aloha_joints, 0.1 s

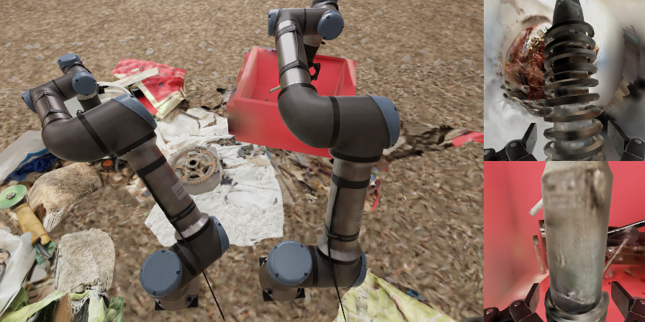R joints -94 -122 -55 -103 103 11, 660 -303 274, -17 23 -96, -31 -93 -17, 88. L joints -54 -135 -59 -86 96 27, 654 516 98, -20 -3 -98, 13 -99 0, 87. Camera -169 -43 982, 56 -3 -83, -8 -100 -2
[-0.940, -2.357, -1.038, -1.501, 1.671, 0.476, 0.99, -1.647, -2.131, -0.968, -1.801, 1.793, 0.193, 1.00]

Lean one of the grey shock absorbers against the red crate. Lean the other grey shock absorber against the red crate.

[-0.938, -2.352, -1.033, -1.510, 1.670, 0.471, 0.53, -1.645, -2.129, -0.954, -1.817, 1.793, 0.195, 0.52]
